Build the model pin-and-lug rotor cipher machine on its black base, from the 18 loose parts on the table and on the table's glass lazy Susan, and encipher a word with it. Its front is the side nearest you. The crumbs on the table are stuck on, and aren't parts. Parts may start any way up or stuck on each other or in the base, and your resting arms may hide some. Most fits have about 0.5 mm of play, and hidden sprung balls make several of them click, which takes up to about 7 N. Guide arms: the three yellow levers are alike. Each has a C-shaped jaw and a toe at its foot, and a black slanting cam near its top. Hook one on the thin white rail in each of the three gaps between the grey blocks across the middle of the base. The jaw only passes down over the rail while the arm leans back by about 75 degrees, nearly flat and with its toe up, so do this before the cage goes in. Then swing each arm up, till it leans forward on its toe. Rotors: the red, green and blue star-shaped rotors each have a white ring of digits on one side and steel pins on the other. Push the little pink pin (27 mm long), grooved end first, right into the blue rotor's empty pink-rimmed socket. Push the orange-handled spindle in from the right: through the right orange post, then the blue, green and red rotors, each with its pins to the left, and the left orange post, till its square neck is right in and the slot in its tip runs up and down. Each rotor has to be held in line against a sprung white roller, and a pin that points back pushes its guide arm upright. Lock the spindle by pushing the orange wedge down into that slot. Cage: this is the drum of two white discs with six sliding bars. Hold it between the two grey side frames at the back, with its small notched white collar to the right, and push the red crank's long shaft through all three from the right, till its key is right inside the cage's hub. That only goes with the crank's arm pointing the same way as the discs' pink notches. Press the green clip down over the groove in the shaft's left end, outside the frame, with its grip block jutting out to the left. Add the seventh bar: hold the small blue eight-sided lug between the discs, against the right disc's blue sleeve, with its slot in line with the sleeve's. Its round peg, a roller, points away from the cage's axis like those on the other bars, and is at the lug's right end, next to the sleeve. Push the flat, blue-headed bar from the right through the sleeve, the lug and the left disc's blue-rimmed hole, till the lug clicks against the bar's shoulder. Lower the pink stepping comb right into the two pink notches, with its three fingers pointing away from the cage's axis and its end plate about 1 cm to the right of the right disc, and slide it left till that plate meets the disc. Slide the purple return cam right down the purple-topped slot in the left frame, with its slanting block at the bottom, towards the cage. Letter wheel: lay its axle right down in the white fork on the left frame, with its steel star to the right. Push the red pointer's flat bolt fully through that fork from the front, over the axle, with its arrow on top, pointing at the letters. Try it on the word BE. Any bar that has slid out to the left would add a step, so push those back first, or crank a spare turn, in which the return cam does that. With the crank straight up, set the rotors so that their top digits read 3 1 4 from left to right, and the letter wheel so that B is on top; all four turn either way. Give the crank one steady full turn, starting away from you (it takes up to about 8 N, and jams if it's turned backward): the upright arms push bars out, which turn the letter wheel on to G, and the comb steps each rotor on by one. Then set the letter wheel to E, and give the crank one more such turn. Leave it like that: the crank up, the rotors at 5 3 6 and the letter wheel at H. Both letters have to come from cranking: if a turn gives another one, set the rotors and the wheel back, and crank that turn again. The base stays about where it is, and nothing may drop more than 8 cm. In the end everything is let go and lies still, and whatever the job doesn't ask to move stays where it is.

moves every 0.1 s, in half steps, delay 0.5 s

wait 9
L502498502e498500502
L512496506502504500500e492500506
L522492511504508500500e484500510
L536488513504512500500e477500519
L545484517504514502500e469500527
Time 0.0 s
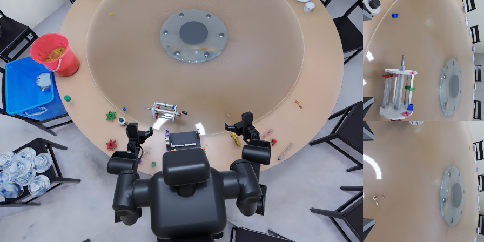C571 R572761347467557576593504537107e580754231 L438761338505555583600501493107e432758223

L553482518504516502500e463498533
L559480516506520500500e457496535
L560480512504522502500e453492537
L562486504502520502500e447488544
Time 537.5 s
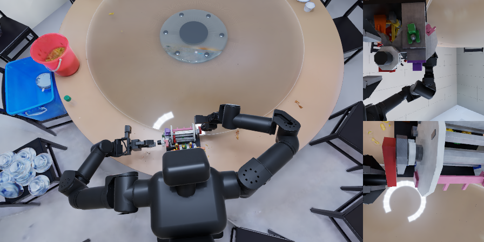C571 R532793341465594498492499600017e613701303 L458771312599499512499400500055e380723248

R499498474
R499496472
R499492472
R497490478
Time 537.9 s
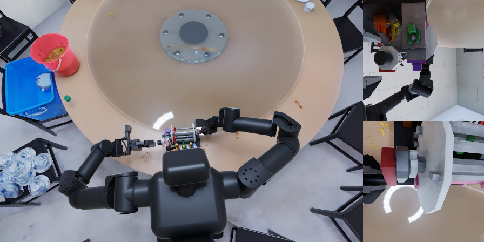C571 R533796336465594497492500600017e615702302 L458771312599499512499400500055e380723248

R497488480
R499486480
R499482482
R500482484
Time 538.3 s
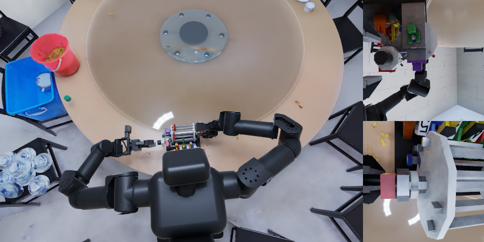C571 R533796330465594496492501600017e616702300 L458771312599499512499400500055e380723248

R500480486
R500478488
R500476490
R500476492
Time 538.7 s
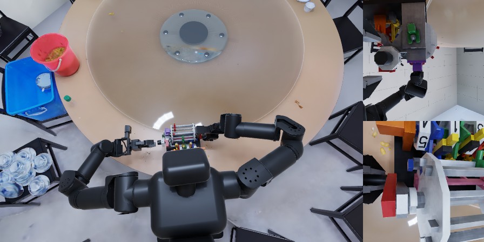C571 R533794325465594496492501600017e618701298 L458771312599499512499400500055e380723248

R498474494
R498474496
R498472500
R498472500
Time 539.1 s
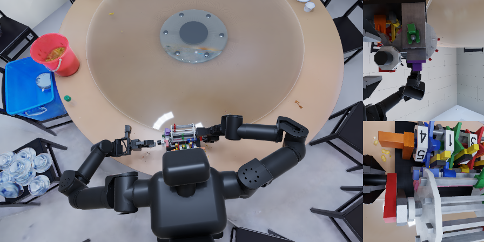C571 R534791322465594496492501600017e619700296 L458771312599499512499400500055e380723248

R498470504
R498470506
R498472510
R498474512
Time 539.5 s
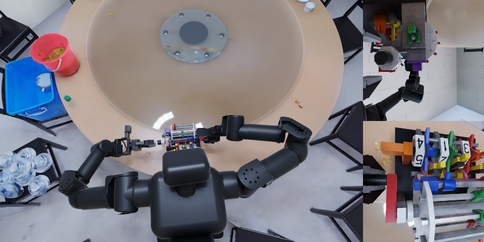C571 R534786320465594496492501600017e621698295 L458771312599499512499400500055e380723248

R498474514
R498476516
R497476520
R497478522
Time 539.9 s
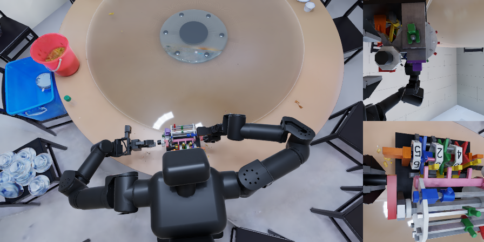C571 R534781320465594496492501600017e621696294 L458771312599499512499400500055e380723248

R497480524
R497482526
R497484528
R497488528
